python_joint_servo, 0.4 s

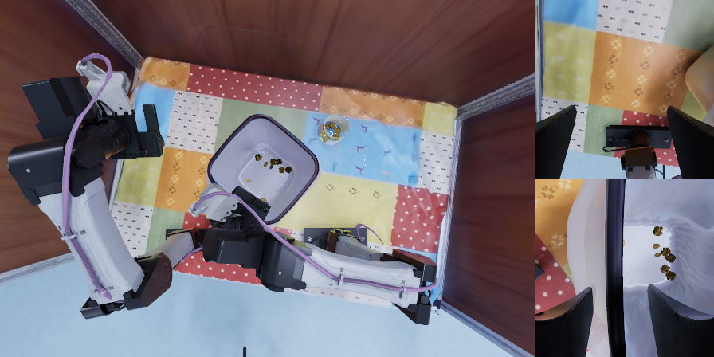R joints 79 78 77 -56 28 17, 130 57 235, 56 38 -74, 73 -65 21, 50. L joints 11 85 109 -87 4 10, 271 278 311, 45 2 -89, 1 -100 -1, 86. Camera 151 -5 869, 6 0 -100, -1 -100 0
right.servo_j([1.373, 1.357, 1.345, -0.975, 0.492, 0.300])
right.gripper.move(0.050)
left.servo_j([0.199, 1.488, 1.902, -1.526, 0.070, 0.173])
left.gripper.move(0.086)

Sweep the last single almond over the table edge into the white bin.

right.servo_j([1.377, 1.360, 1.350, -0.982, 0.474, 0.317])
right.gripper.move(0.061)
left.gripper.move(0.087)
